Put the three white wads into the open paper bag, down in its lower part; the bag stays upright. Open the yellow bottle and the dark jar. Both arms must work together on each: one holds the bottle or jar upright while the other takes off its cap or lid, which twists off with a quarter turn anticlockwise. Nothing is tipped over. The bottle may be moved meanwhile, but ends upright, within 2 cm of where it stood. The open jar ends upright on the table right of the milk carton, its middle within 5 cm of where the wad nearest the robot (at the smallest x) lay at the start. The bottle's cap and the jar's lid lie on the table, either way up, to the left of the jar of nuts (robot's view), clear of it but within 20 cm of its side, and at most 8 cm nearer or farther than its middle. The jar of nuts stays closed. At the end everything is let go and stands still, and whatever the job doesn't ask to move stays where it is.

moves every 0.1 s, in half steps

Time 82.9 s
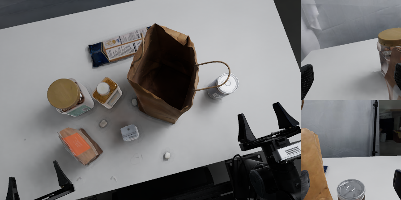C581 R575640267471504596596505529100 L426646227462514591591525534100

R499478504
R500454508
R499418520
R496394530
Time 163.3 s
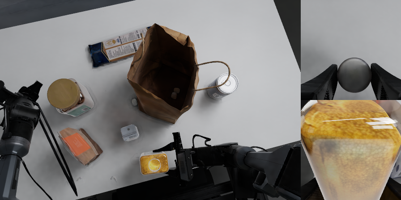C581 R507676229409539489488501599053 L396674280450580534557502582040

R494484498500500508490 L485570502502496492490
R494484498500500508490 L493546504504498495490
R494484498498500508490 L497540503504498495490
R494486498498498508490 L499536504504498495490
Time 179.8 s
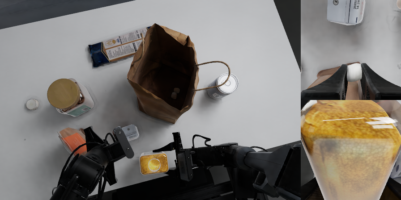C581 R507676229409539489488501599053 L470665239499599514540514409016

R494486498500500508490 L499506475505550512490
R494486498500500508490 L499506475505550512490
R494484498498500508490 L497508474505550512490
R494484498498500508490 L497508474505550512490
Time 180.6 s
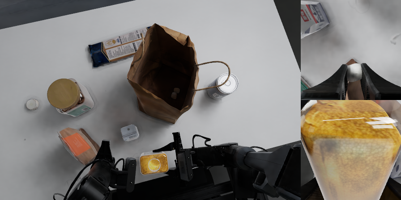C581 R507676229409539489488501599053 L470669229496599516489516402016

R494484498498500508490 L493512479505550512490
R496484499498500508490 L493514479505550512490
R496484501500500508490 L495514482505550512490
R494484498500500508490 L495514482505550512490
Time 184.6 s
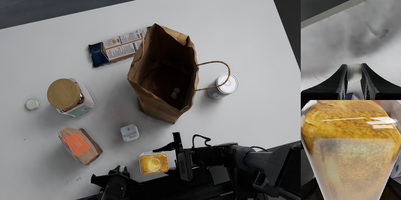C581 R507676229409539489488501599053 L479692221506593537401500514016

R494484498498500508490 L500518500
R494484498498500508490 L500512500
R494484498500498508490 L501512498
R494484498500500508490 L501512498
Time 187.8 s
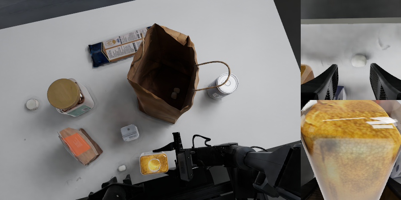C581 R507676229409539489488501599053 L480682214510595530404516479039

R494484498500498508490 L509458484487454478506
R494484498500498508490 L509456488487454478506
R494484498500498508490 L510454492487452478506
R494484498498500508490 L512454495487454478500
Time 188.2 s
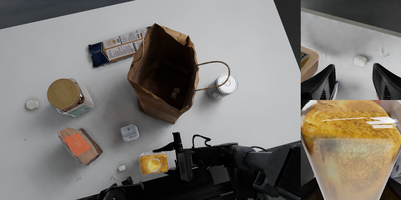C581 R507676229409539489488501599053 L482677212513596527412523458046

R494484498500500508490 L511454497487454478500
R494484498500500508490 L511454497489454478500
R494484498500500508490 L513452499489452478500
R494484498498500508490 L512452501489452478500
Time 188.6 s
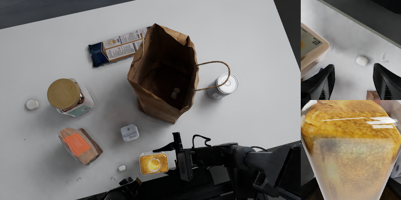C581 R507676229409539489488501599053 L484671212516595525428529437047

R494484498498500508490 L512452503487452478506
R494484500500500508490 L512452503487454478506
R494484498500500508490 L513452506490454476506
R494484498500500508490 L515452506490454476500
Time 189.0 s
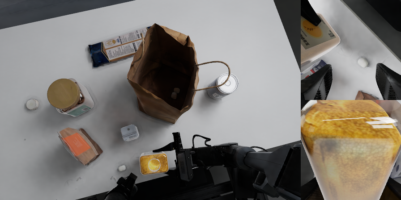C581 R507676229409539489488501599053 L486663213521595523452531418054

R494484500498500508490 L515452506490454476500
R494486500498500508490 L514452508488454476500
R494486498500500508490 L514452508488454476500
R494484498500500508490 L516454511488454476500
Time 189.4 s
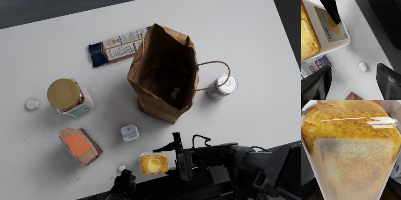C581 R507676229409539489488501599053 L488657214525594524477530407055

R494484500500500508490 L517454513488454476505
R494484500498500508490 L519456515488454476505
R496484501498500508490 L521458516488454476500
R494486498500500508490 L522460518488454476500
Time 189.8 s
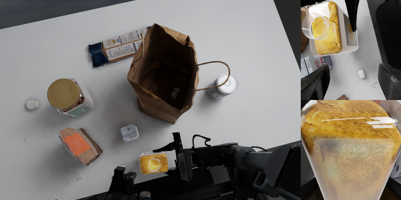C581 R507676229409539489488501599053 L491651216530592525501526404060

R494486498500500508490 L523464521486456475500
R494484500500500508490 L523464523486456475500
R494484500498500508490 L526468526486456475500
R494484498498500508490 L529468529486456475500
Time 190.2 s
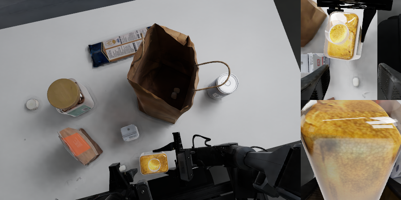C581 R507676229409539489488501599053 L494647219534590526526518405060

R494484498500498508490 L531472531488460476500
R494484498500500508490 L531474529492464477500
R494484498500500508490 L526478526495472480500
R494484498500500508490 L523482523496478482500
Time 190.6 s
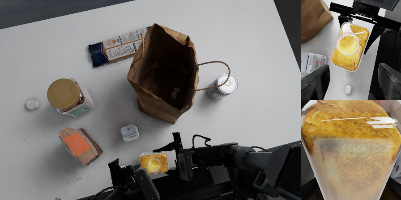C581 R507676229409539489488501599053 L498645223537589527547508412060

R494484498500500508490 L521484522498482485500
R496486499498500508490 L523486521498482485500
R494484498498500508490 L518486517499486487500
R494484498498500508490 L518486517499488487500
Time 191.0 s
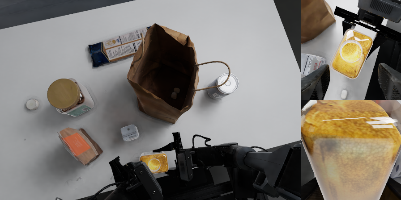C581 R507676229409539489488501599053 L500645225538588528554503416060

R494484498500500508490 L518488517499488487500
R496486501500500508490 L516488517501490488500
R496484499500500508490 L513488514501492490500
R494484498498500508490 L509488511502496492500
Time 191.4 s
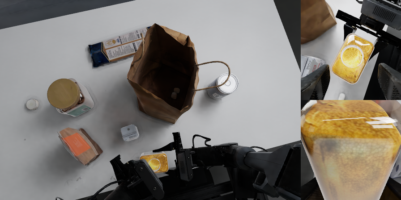C581 R507676229409539489488501599053 L501645226539587529557501418060

R494484498498498508490 L508488508502496494500
R496484499500500508490 L508486508502498492500
R494486498500500508490 L508486508502498492500
R494484498500500508490 L507490506504498495500
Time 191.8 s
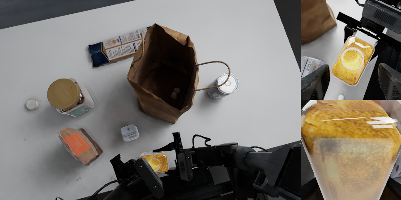C581 R507676229409539489488501599053 L502644227541587529559500419060

R494484498498500508490 L503492503
R494484498498500508490 L501496502
R494486498500500508490
R496486499500498508490
R494484498500498508490
R494484498498500508490 L505512504
